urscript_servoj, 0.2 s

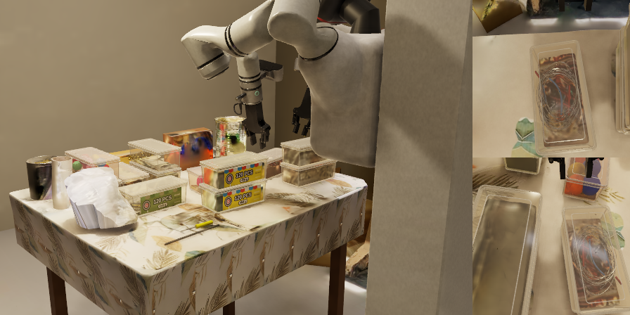R joints 35 76 -94 -69 -99 -92 98, 371 -268 124, 8 37 -92, 100 2 10, 30. L joints -72 -105 117 77 118 81 -159, 360 -57 124, 15 -32 -93, -99 -2 -15, 31. Camera -598 973 451, 69 -68 -26, -70 -71 0
servoj([0.6156, 1.3251, -1.6372, -1.1987, -1.7245, -1.6115, 1.7022]) # right
rq_move(137) # right
servoj([-1.2529, -1.8269, 2.0472, 1.3377, 2.0671, 1.4199, -2.7677]) # left
rq_move(131) # left

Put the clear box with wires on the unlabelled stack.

servoj([0.6552, 1.3616, -1.6617, -1.1240, -1.7549, -1.5733, 1.6580]) # right
rq_move(136) # right
servoj([-1.2683, -1.8497, 2.0514, 1.2409, 2.0673, 1.3909, -2.7271]) # left
rq_move(128) # left
